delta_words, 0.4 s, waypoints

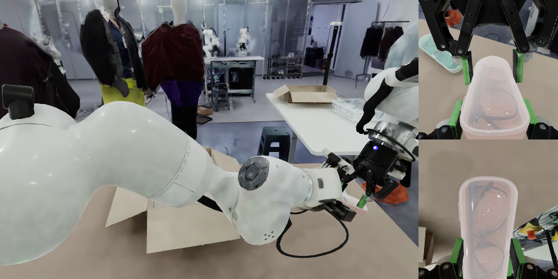R 372 424 501, -49 84 -24, 43 0 -90, 58. L 332 431 484, 76 54 36, 43 0 -90, 63. Camera 558, -1 43 90, 100 3 0

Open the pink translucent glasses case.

R away 1 tipaway 0 close 40 L right 1 up 1 near 1 tipaway 0 close 45
